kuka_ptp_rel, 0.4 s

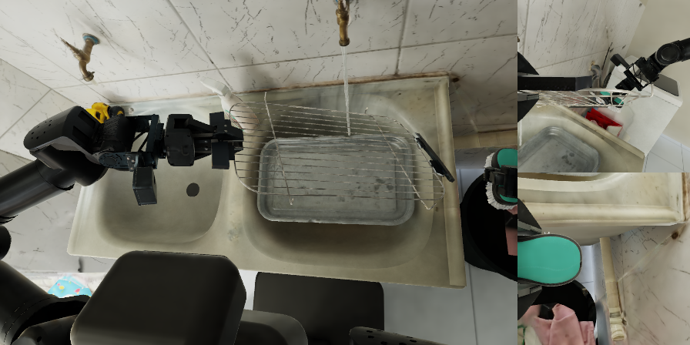R joints -6 -109 37 -115 -117 27 -18, 358 -486 115, 41 -4 -91, -8 -100 0, 49. L joints 85 110 85 -131 21 -11 -28, 358 22 362, 13 -91 -40, -44 31 -84, 14. Camera 145 -196 867, 27 30 -91, 8 -95 -29

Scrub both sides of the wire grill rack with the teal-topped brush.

R: GRIP(1.4)
L: PTP_REL {A1 8.58, A2 -0.62, A3 -4.17, A4 2.51, A5 -20.13, A6 -9.04, A7 17.48}
L: GRIP(0.0)
